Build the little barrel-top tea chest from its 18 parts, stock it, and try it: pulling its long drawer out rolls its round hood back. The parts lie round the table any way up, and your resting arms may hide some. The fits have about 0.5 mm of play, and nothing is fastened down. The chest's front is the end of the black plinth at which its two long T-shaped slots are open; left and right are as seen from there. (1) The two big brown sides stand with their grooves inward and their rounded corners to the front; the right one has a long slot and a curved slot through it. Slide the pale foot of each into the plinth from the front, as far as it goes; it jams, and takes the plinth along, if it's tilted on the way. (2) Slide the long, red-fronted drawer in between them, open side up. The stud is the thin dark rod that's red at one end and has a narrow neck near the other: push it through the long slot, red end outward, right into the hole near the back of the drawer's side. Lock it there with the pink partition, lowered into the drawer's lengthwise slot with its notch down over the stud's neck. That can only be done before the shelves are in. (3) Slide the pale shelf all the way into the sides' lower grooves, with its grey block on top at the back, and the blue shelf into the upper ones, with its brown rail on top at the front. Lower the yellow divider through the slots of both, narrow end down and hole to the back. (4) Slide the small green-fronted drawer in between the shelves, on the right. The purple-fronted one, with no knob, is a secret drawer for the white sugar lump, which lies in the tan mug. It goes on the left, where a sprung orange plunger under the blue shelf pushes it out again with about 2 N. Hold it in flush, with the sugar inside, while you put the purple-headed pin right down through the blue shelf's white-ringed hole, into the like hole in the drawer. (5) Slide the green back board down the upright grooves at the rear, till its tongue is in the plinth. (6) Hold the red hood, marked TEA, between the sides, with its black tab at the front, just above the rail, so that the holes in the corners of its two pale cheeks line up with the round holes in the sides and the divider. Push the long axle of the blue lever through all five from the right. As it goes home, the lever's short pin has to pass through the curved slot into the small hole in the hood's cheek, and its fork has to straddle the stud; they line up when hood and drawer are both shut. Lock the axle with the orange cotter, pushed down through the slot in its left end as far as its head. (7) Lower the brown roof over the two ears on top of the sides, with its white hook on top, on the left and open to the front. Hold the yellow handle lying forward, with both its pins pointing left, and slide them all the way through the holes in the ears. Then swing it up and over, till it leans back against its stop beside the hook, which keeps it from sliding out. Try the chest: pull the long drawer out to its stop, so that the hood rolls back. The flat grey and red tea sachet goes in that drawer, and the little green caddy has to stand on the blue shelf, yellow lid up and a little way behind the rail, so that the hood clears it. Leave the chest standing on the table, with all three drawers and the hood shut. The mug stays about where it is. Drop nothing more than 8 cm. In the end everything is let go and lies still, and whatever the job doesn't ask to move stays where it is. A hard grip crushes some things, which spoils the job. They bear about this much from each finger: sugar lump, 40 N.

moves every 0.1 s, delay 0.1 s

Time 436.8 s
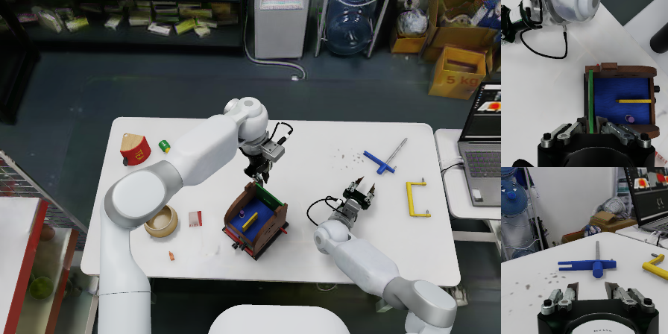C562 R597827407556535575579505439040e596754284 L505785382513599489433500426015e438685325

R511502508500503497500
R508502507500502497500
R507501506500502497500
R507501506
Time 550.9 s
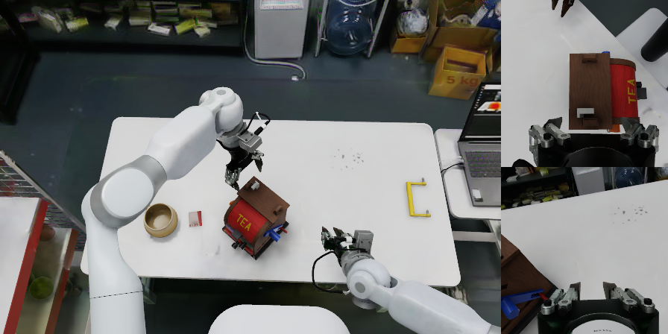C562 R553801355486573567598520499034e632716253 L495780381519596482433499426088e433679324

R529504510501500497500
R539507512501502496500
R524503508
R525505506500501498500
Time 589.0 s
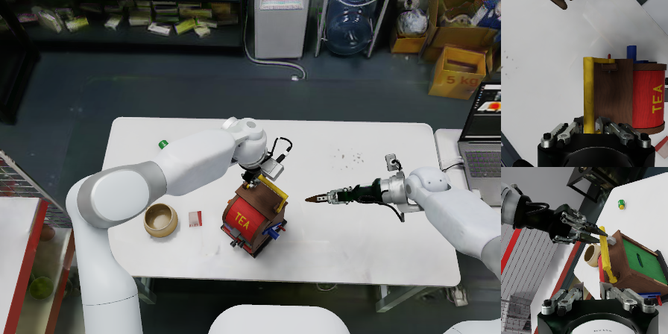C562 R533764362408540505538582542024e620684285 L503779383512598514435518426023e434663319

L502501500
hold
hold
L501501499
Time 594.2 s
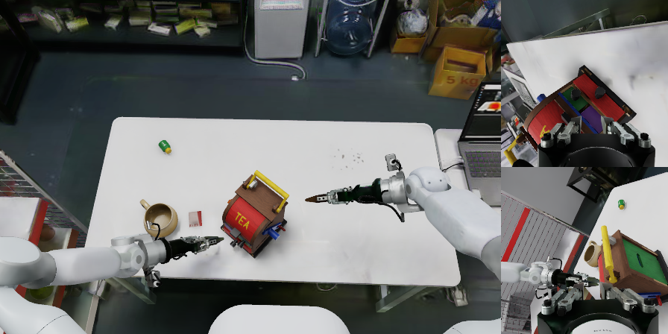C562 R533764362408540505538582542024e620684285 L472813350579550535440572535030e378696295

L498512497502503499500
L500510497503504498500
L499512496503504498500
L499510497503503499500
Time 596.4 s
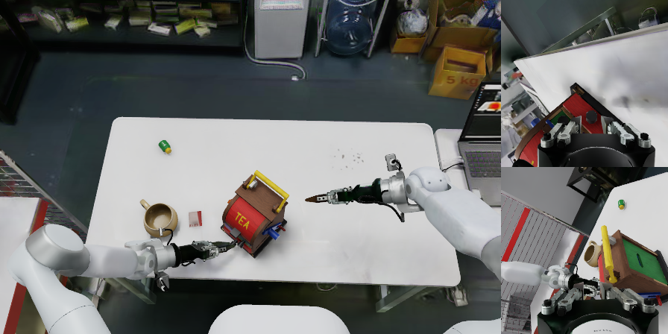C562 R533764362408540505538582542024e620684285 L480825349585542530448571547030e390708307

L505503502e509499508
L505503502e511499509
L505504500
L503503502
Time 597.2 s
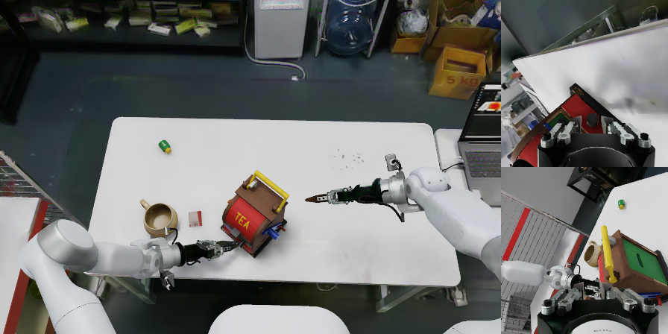C562 R533764362408540505538582542024e620684285 L483827350585542530448571547025e394709309

L500500500500500500482
L500500500500500500485
L500500500500500500485
L500500500500500500485
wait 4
L496500494
L491500489
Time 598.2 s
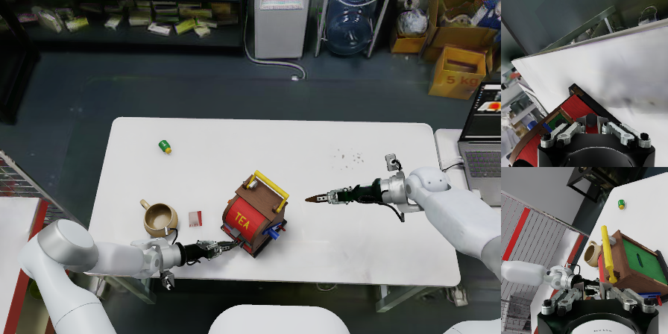C562 R533764362408540505538582542024e620684285 L482827350585543530448571548017e393709309

L488500485
L488500485
L488500485
L488500485
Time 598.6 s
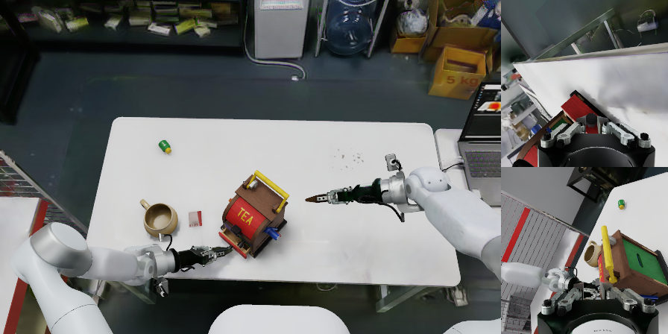C562 R533764362408540505538582542024e620684285 L478827344585543530448571548017e391708307

L488500486
L488500486
L488500486
L488500486
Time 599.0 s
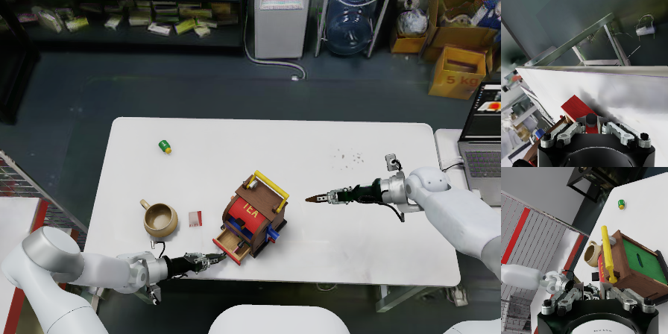C562 R533764362408540505538582542024e620684285 L473827340585543530448571548017e388707305

L488500486
L490499488
L492499491
L494499493
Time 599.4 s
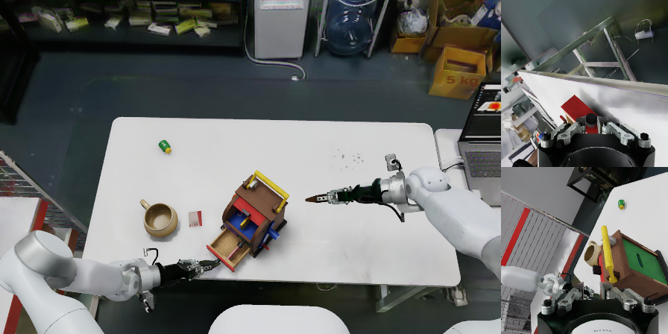C562 R533764362408540505538582542024e620684285 L469827335585543530448571547017e385707302

L495499494
L495499495
L496499496
L497499496
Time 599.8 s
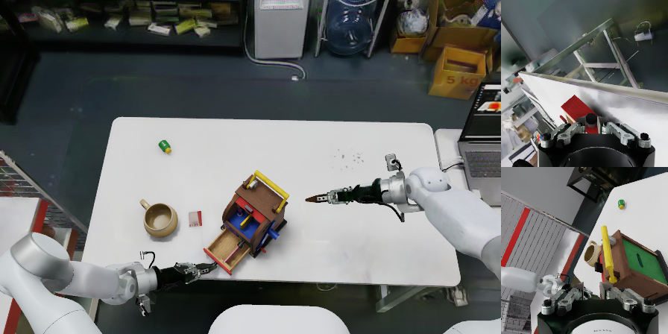C562 R533764362408540505538582542024e620684285 L467827332585543530448571547017e383706301

L497499496e492501492
L496499496e492501491
L498499498
hold
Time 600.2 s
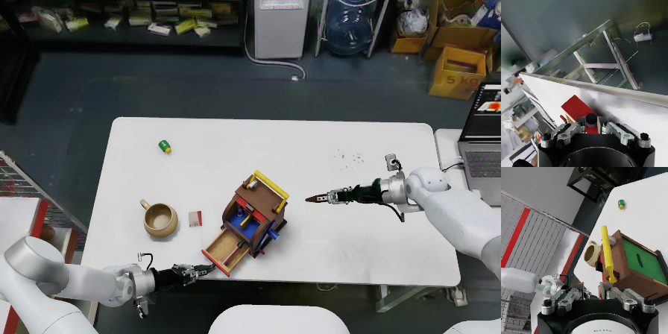C562 R533764362408540505538582542024e620684285 L466827331585543530447571548017e382706299

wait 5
L500501499499500500514
L500501499499500500512
L500501500500500500509
hold
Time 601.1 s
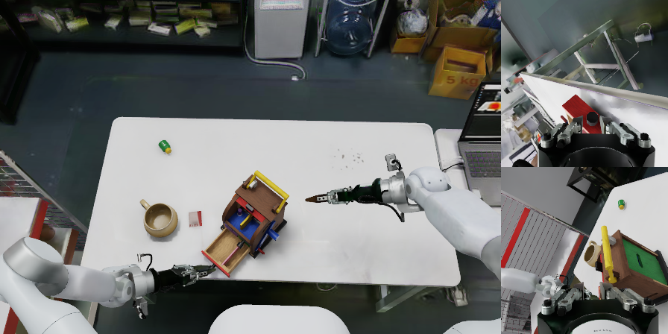C562 R533764362408540505538582542024e620684285 L466827331585543530448571547027e381706299

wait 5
L498498500
L496497499
L493496498
L492496497
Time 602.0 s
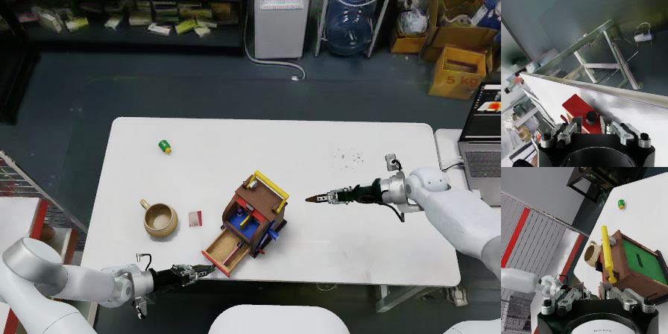C562 R533764362408540505538582542024e620684285 L464826331585543530448571547027e381706298

L489494495
L487493494
L487494495
L493496498e491497489
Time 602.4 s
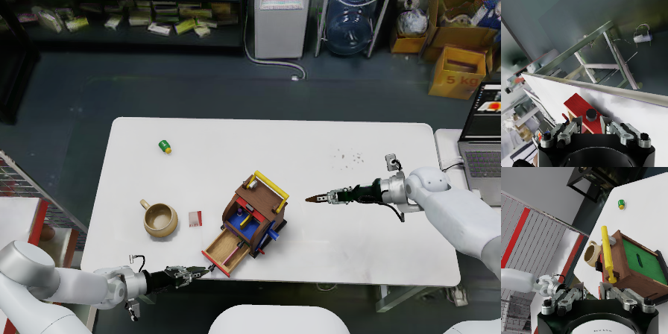C562 R533764362408540505538582542024e620684285 L460824329585543530448571547027e378704295

L494496498e491498489
L494495499
L494495498
L494495498
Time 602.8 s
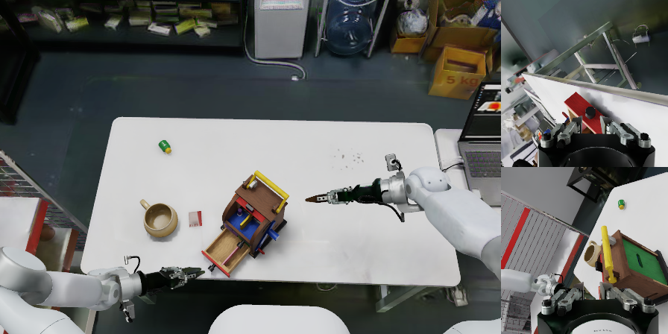C562 R533764362408540505538582542024e620684285 L458823328585543530448571547027e375703292

L494496497
L494496497
L496497497
L498499499
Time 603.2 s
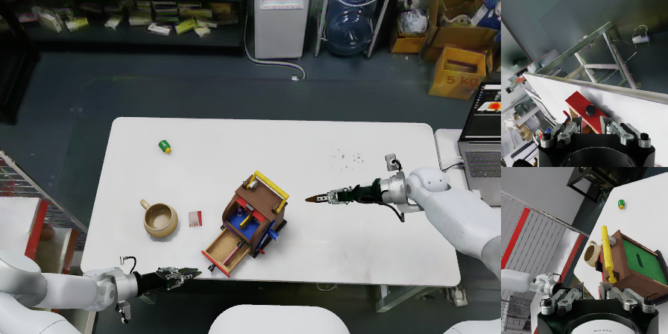C562 R533764362408540505538582542024e620684285 L455821327585543530448571547027e374701291

hold
hold
hold
L499494508501505506540
L497489516502510512540
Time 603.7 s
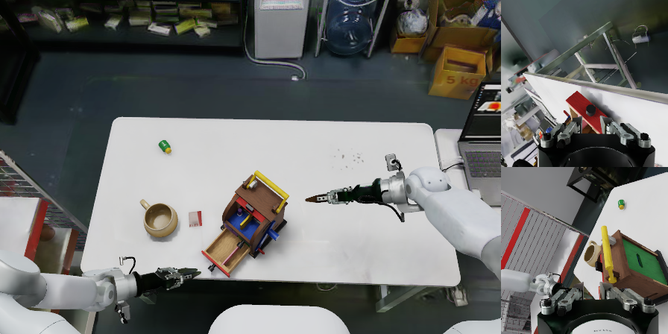C562 R533764362408540505538582542024e620684285 L455822327585545529447570548033e375700291

L498482526505512514535
L498483524504513514517
L497485523503513514507
L497487524504512514500
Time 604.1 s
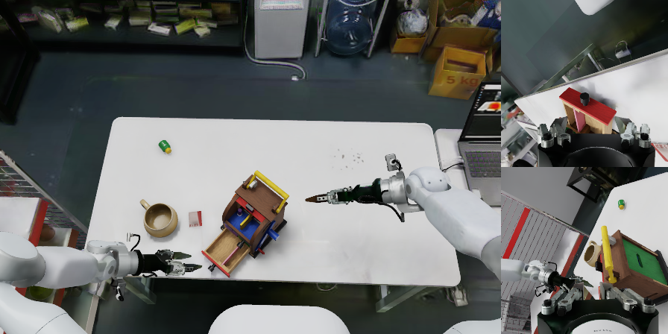C562 R533764362408540505538582542024e620684285 L454816336577562515444555562074e381685297

L496489523504512514500
L496490522504513514500
L496492524504513515500
L496494524504512515500
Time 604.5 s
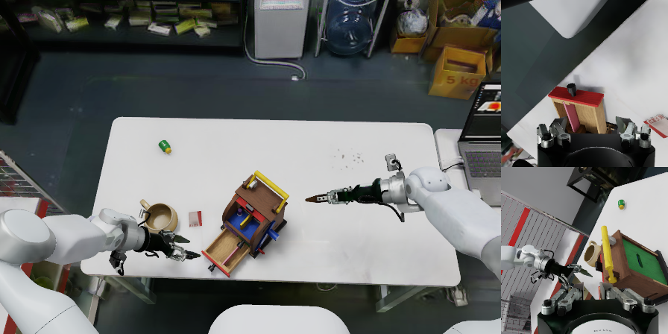C562 R533764362408540505538582542024e620684285 L452813344565576505447540574074e390674303

L496496524504512514500e526484514
L495498523504512514500e526488514
L497500525504512514500
L498501525504513514500
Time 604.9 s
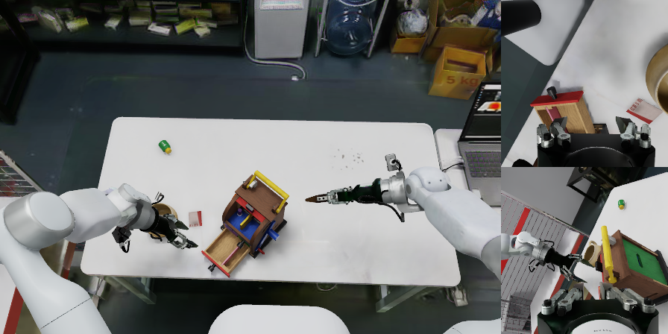C562 R533764362408540505538582542024e620684285 L450813353548588499454526585074e403669310

L497503525504513514500
L497505524503513514500
L498508523503512514500
L498510522503512514500
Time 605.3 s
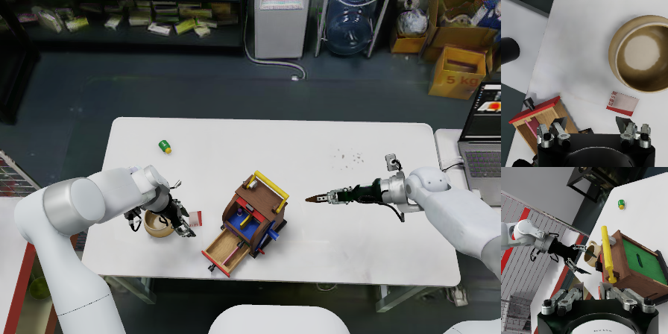C562 R533764362408540505538582542024e620684285 L449814361531595497465515592074e415667315

L498511520503512513500
L498510517503510511500
L497509513502508509500e509511506
L497505507501504505500e496509502
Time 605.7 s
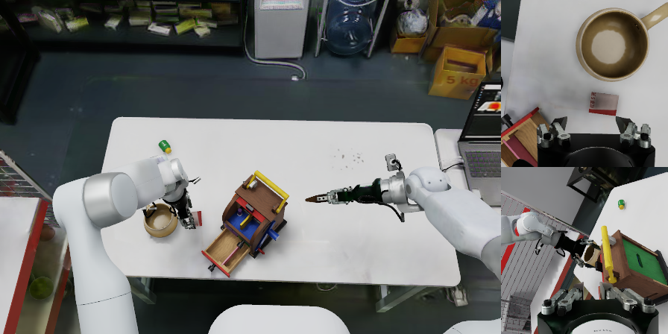C562 R533764362408540505538582542024e620684285 L447819369511599498480504598074e427669320

L503504507501502503500
L500505507501504504500
L502505507501505504500e501509503
L500505506501503504500e496509502
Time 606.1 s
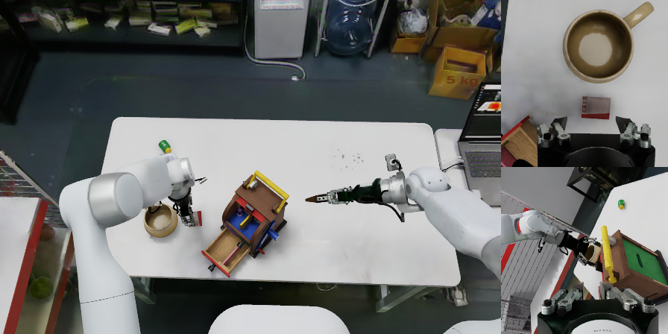C562 R533764362408540505538582542024e620684285 L447820372506600499484502599074e429672321

L502504506500503503500
L501504506500504504500
L501503506501503503500
L500503502e493505500
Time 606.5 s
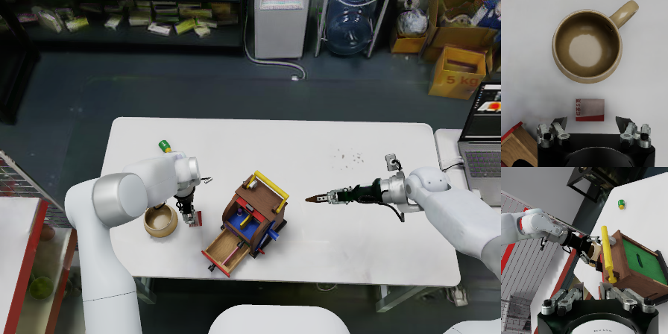C562 R533764362408540505538582542024e620684285 L448821374501600500489501599074e429674322

L498502500e490504499
L502501499
L502500500
hold
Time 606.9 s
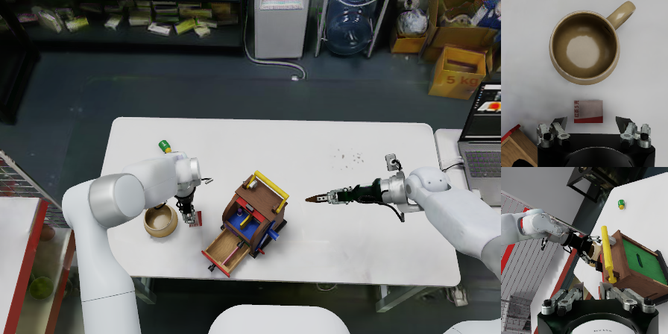C562 R533764362408540505538582542024e620684285 L447822375500600500489500599074e428676322

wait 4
L501510499
L501517498
L501519497
L501515499e492516502
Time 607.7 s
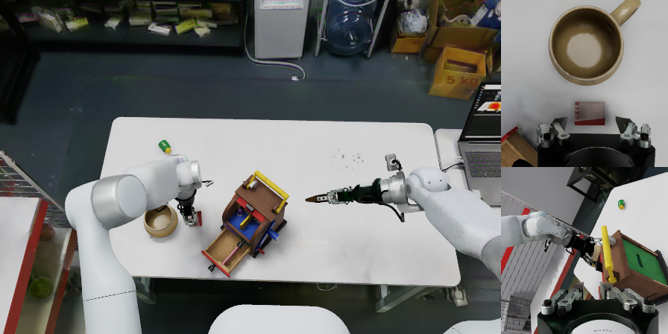C562 R533764362408540505538582542024e620684285 L447827374500600499489501599074e427679323

L501511500e489514500
L502508500
L502507500
L501507500
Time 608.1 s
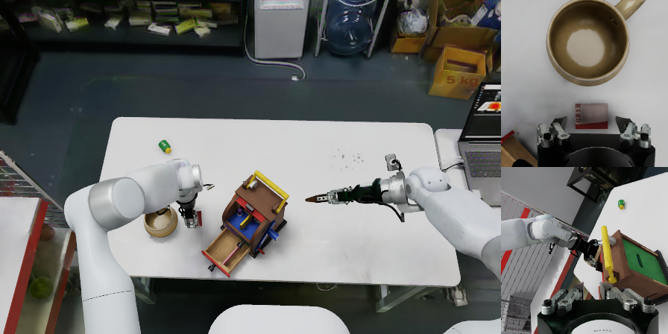C562 R533764362408540505538582542024e620684285 L447830374500600499489501599074e425683323

L501508500
L501505501e493509499
L501503501e491508499
L502502500
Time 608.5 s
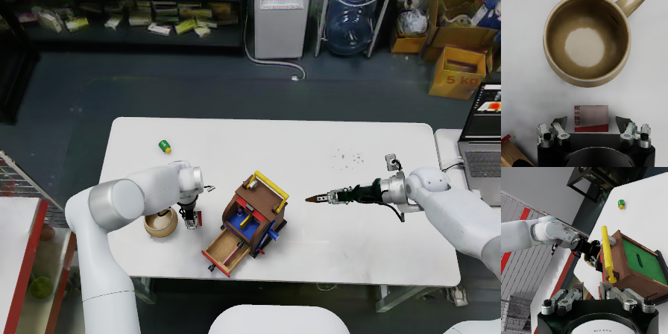C562 R533764362408540505538582542024e620684285 L447833374500600500489500599074e424686323

L502503500
L501503500
hold
Le496503499
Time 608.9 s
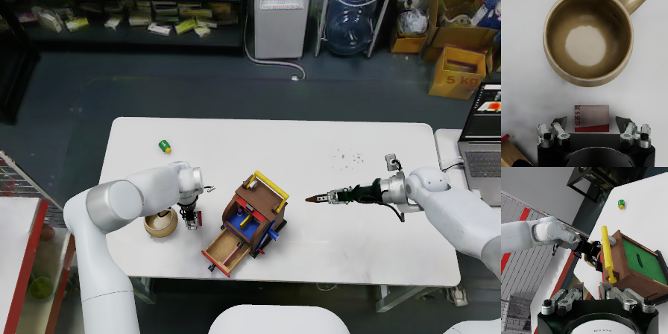C562 R533764362408540505538582542024e620684285 L447834373500600499489501599074e423687323

L501500501500500500460e496503499
L501500500499499500460
L500500500500499500460
L499500500500500500460
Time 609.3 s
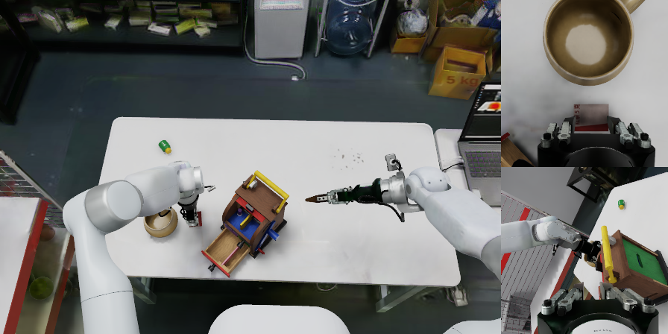C562 R533764362408540505538582542024e620684285 L448834374500600499488501599048e423688323

L499500499499500500460
L499500500500500500460
hold
hold
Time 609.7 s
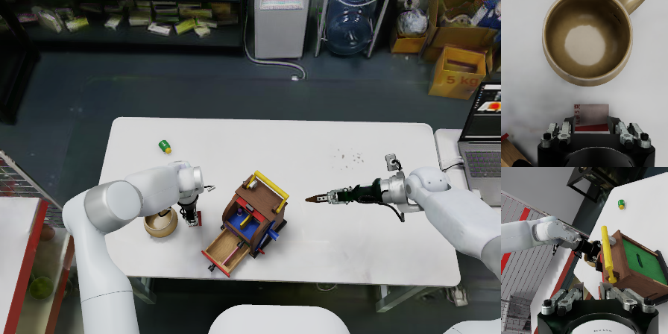C562 R533764362408540505538582542024e620684285 L447834374500600500488500599047e422687323

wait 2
L500488499
L500475499
L500467503
L500467503
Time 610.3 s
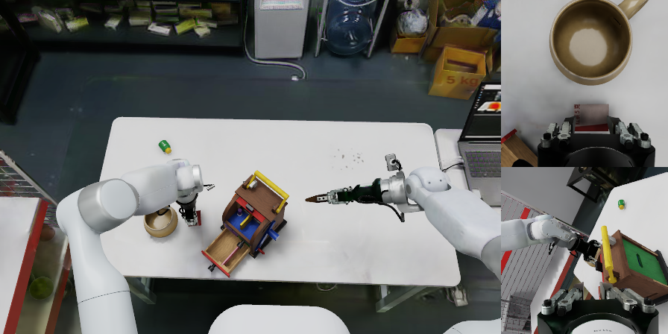C562 R533764362408540505538582542024e620684285 L448828373500600499488501599047e421683322

L508469493500508500490
L516470484501516500490
L521473478501519500490e498472491
L521475477500519500490e497475491
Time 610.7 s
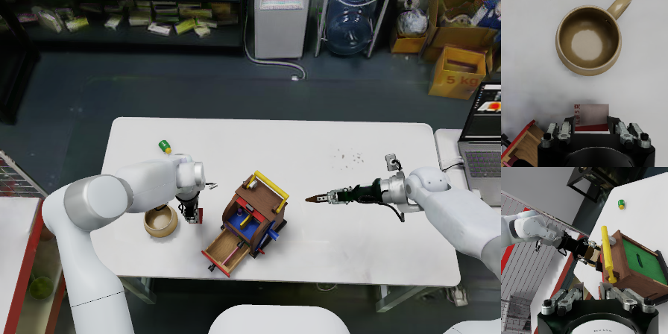C562 R533764362408540505538582542024e620684285 L452815368499600500507500600047e421671319

L523481477500518499490
L523485479501519499490
L523493478501519499490
L522499478501519500490
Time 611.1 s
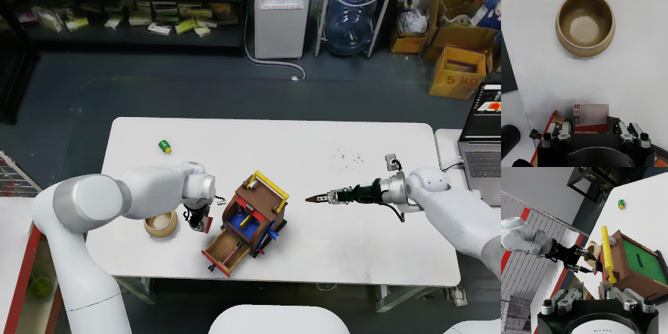C562 R533764362408540505538582542024e620684285 L461809359501600501534499594047e421665317

L520506478500518500490
L518508482500515500490e501506503
L513508486500511500490e496509503
L513508486499508499490
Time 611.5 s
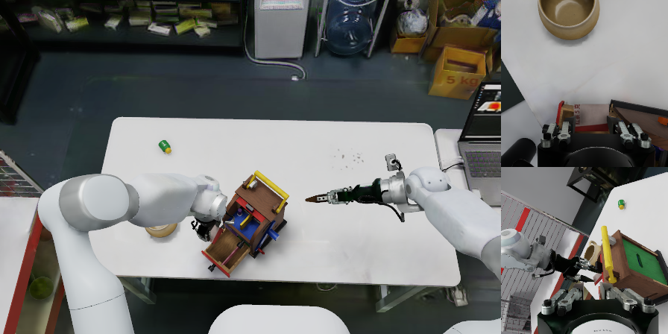C562 R533764362408540505538582542024e620684285 L467812352500600501553499584047e424664317

L510508490500507499490
L508507493500506499490
L506506493500505500490
L505505495500504500490e494509502
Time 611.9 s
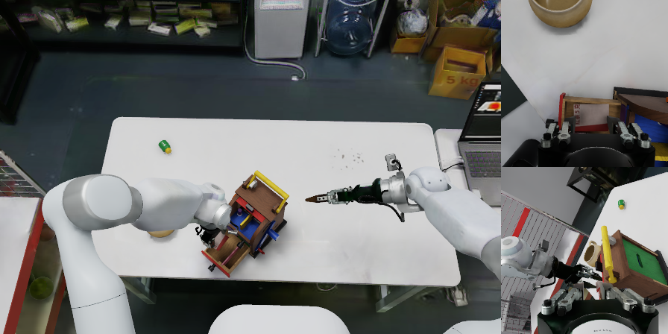C562 R533764362408540505538582542024e620684285 L470815348501600501561498580047e424666318

L505505494500504500490e491510501
L506505494500503499490
L506504494500504499490
L504503497
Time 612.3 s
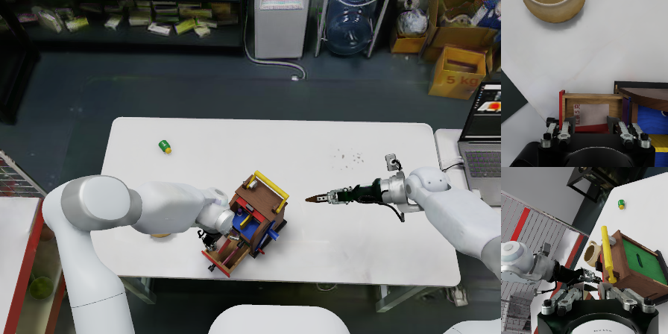C562 R533764362408540505538582542024e620684285 L472816347501600502564498577047e423669318

L502501498
Le496504500
Le496504500
hold
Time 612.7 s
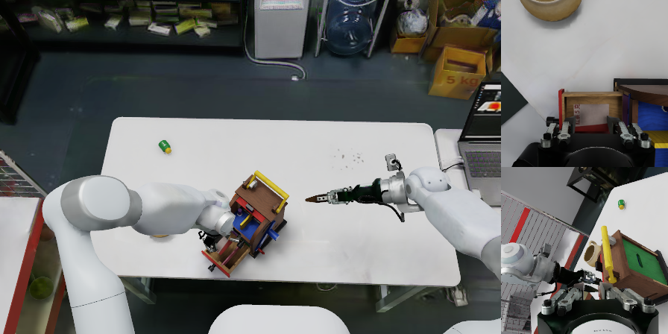C562 R533764362408540505538582542024e620684285 L472816346502600502566498575047e422669319

hold
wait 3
L501504500
L502508499
L502514500
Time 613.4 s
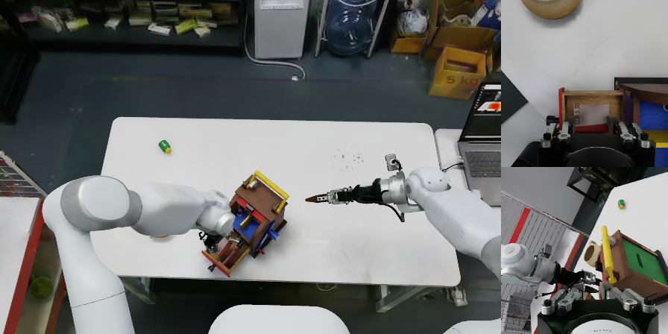C562 R533764362408540505538582542024e620684285 L472818346502600501566498576047e422670319

L501517501
L500513501e495515503
L499510501e494514502
L501509501
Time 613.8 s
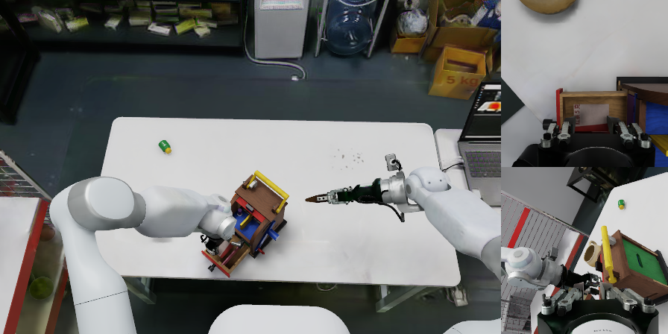C562 R533764362408540505538582542024e620684285 L473823345502600501566498575047e423676321

L500509501
L500508502
L500506501
L500505501
